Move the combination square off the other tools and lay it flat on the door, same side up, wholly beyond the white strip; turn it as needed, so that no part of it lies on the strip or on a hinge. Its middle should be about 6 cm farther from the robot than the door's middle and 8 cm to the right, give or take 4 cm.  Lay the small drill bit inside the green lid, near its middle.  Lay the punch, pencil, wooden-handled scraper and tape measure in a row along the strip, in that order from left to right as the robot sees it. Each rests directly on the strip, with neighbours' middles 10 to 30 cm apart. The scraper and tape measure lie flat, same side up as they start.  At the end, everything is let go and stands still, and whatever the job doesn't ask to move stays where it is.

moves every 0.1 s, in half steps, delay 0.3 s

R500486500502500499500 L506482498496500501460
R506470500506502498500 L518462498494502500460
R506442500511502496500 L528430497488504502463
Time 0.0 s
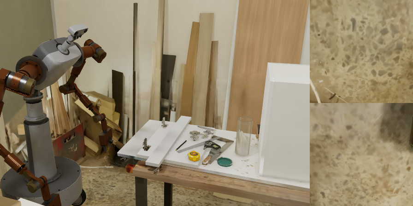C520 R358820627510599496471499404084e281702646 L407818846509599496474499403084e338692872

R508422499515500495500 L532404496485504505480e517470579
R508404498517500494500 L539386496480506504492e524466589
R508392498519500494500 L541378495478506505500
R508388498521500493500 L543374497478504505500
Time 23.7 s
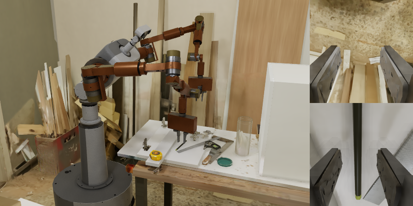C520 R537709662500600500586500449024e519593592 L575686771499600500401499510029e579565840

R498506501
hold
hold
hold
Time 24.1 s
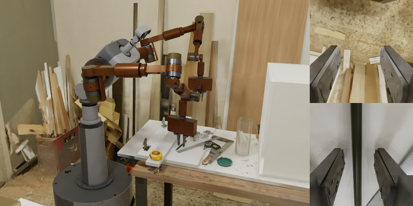C520 R537712662499600501586501449021e519596592 L575686771499600500401499510029e579565840

R500502500
R500504500
R499506498
R500506500
R500506500
R500504500
R500504500
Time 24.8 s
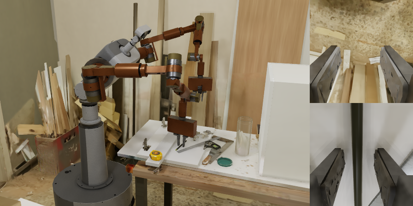C520 R537713662499600501586501449021e519596592 L575686771499600500401499510029e579565840

R500500500
R500500500
R500500500
R500496500
R499496498
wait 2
R500502500500500500484
R500502500500500500484
hold
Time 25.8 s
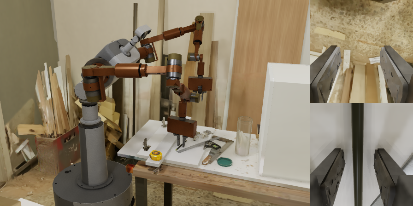C520 R537714662499600500586501449021e519597592 L575686771499600500401499511029e579565840

hold
R500482500
R500464500
R500440506
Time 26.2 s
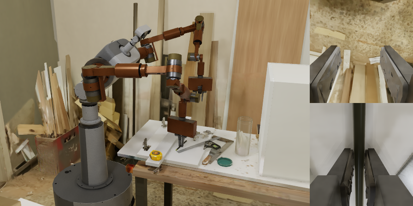C520 R537714662499600500586501449007e519596592 L575686771499600500401499511029e579565840

R500426513
R499444544500494500500
R496470573500490500500
R491490602500488500500
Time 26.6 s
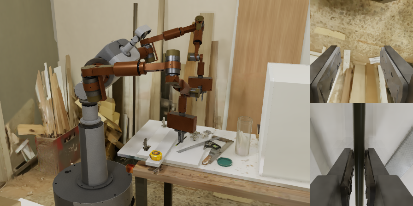C520 R536705663499600500586501449007e519592593 L575686771499600500401499511029e579565840

R491498614500488500500
R489500621500486500500
R490502619500486500500
R491512602500488500500
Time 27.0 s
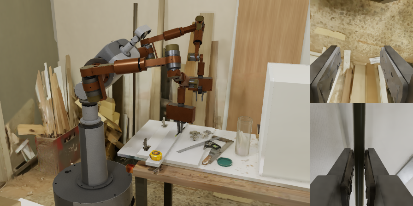C520 R535699678499600500589501454007e521589604 L575686770499600500401499511029e580565839

R492522585500490500500
R494538548e508542544
R496550520e509546520
R497540505
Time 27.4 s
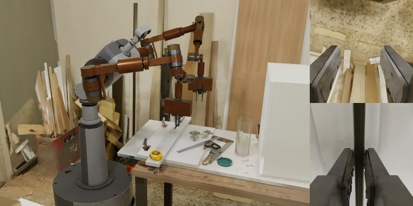C520 R534700701499600500593501462007e525593624 L575686771499600500401499511029e580565840

R499524503
R498512501
hold
hold
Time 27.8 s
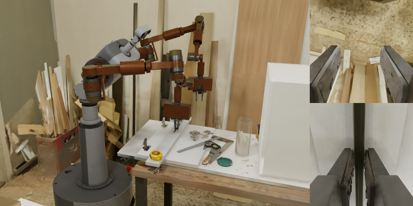C520 R533708706499600500593501464007e526600630 L575686771499600500401499510029e579565840

hold
R500500500500500500540
R500498500500500500540
R500480500500500500532
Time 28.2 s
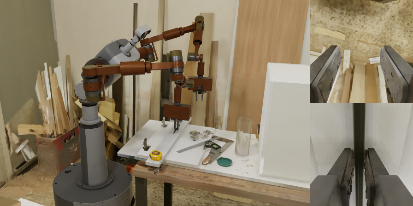C520 R533708706499600500593501464007e526600630 L575686771499600500401499510029e579565840

R500460500500500500510
R518446484500520500500
R535438466500538500500
R557460442500564500500
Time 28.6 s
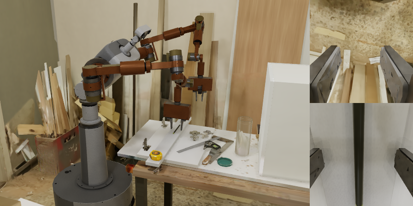C520 R533706706499600500593501464055e526599629 L575686771499600500401499510029e579565840

R571484427500582500500
R578496416499590498500
R580496414500594500500
R583496413500594500500
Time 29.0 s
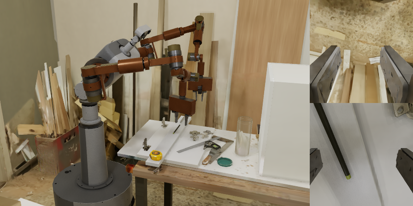C520 R542697698499600501574501433056e525592622 L575686771499600500401499510029e579565840

R583496413500596500500
R581496413500596500500
R580494414500594500500
R578496416500592500500e497518470
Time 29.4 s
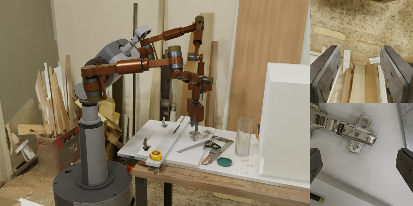C520 R559696680500600500513500401056e523592611 L575686771499600500401499510029e579565840

R577496419500590500500e499522477
R560510432500572500500
R548522447500556500500
R525534473500530500500
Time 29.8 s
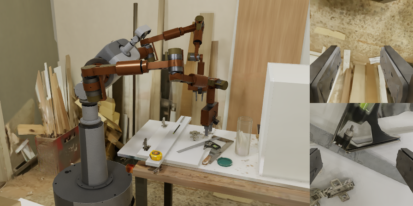C520 R576695662500600500445500417056e522594604 L575686771499600500401499510029e579565840

R508542491500508500500
R500526500
R498508501
hold
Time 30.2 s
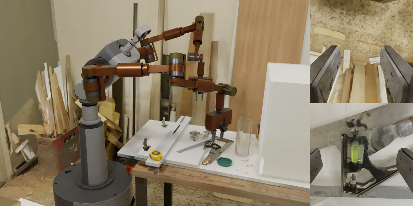C520 R584700652500600500420500440056e523598603 L575686771499600500401499510029e579565840

hold
R501512510
R500524519500498500500
R499536517
R499542511501498502500
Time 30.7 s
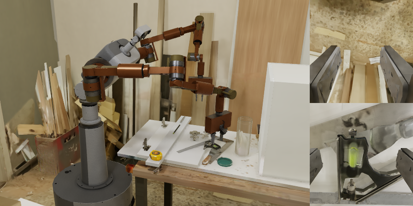C520 R584703653500600500420500440056e523601603 L575686771499600500401499511029e579565840

R497538505
R499530503
R500516500
R500504500
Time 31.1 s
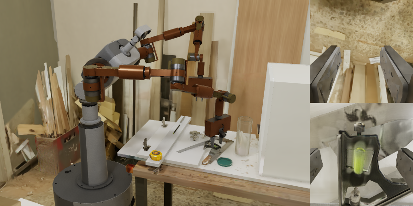C520 R584710655500600500421500439056e524605606 L575686771499600500401499511029e579565840

hold
hold
R498500501500500500460
R500500500500500500460
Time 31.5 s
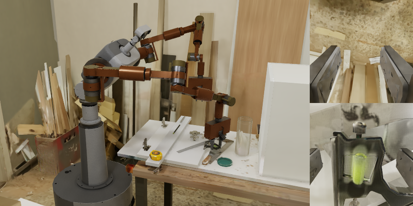C520 R584713656499600500421500439056e525607607 L575686771499600500401499511029e579565840

R500500500500500500463
R498500501500500500466
R500500500500500500466
R500500500500500500466
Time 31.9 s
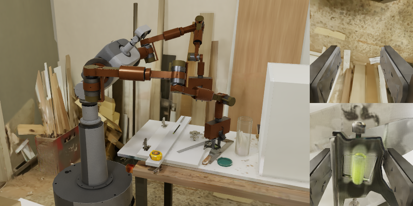C520 R584713656499600500421500439035e525607607 L575686771499600500401499511029e579565840

R500484500
R500466500
R483450505500488500490
R463442514500476500490
R445462520499464498490
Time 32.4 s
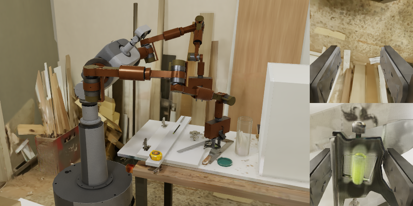C520 R584711656499600500421499439035e524605606 L575686771499600500401499511029e579565840

R438486522499458498490
R432496524500456500490
R432500524500456500490
R434512523500458500490
